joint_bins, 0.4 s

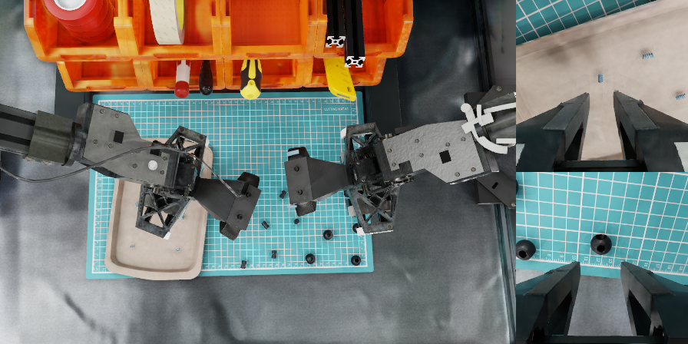R joints 12 3 39 0 49 7, -64 -183 44, -1 -1 -100, 100 10 -1, 28. L joints -10 17 18 2 57 12, -58 92 38, 2 3 -100, -92 40 -1, 14. Camera -176 -5 800, 18 -4 -98, -3 -100 3

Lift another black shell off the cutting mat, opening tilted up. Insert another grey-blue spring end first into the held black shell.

128 128 128 128 128 128 128 128 128 127 128 129 128 71
